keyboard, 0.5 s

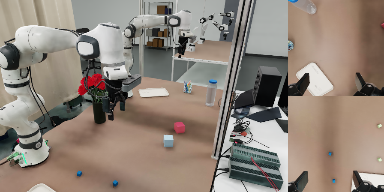R -111 406 706, 2 100 -4, -40 -3 -91, 88. L 312 375 1626, -2 100 7, -44 5 -90, 89. Camera 862, 0 41 91, 100 0 0

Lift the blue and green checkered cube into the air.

R> a7 f71 w11 i1 e3 x8
